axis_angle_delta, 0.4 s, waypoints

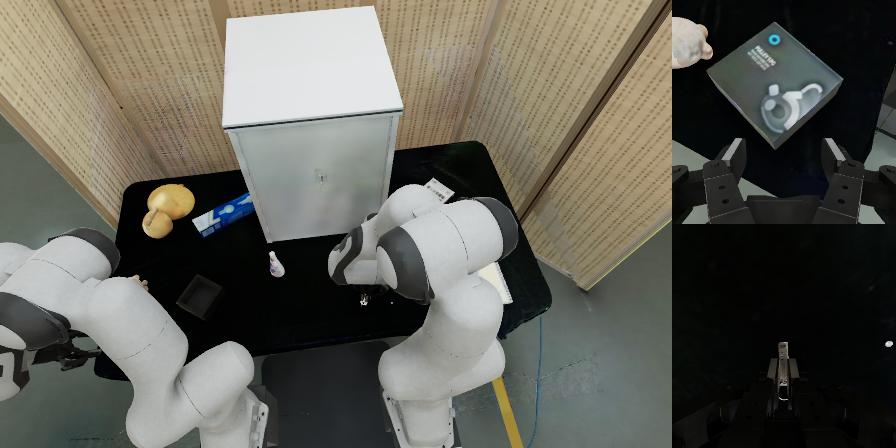R 286 -150 24, -24 11 -97, -47 -88 1, 6. L 216 641 79, 27 -49 -83, -88 -48 0, 56. Camera -158 -39 1191, 52 -4 -85, -11 -99 -2

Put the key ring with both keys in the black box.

right position: -0.5 0.3 3.4; rotation: 0.27 -0.68 0.68 1.2; gripper: 3.7
left position: 0.0 0.0 0.0; gripper: 5.6
